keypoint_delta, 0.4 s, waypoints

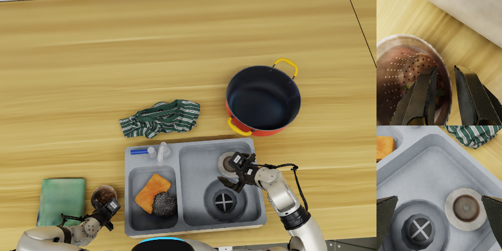R 112 881 251, -56 71 42, 61 1 80, 79. L -257 1049 171, 24 78 57, 69 28 -67, 15. Camera 1081, -1 92 40, 100 1 0

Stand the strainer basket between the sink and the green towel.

R500500500497500497502500504 L502498503496494511505498501
